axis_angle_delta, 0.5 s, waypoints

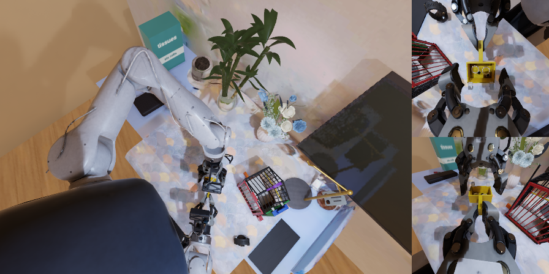R 272 55 165, 56 82 -10, 83 -56 5, 8. L 301 99 169, -25 -46 -85, -83 55 -5, 83. Camera 230 -11 1020, 15 33 -93, 91 -41 0

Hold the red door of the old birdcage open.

right position: 0.0 0.0 -0.1; rotation: -0.44 0.79 -0.43 0.2; gripper: 0.0
left position: 1.0 1.7 3.1; rotation: 0.04 -0.44 0.90 0.2; gripper: 8.1
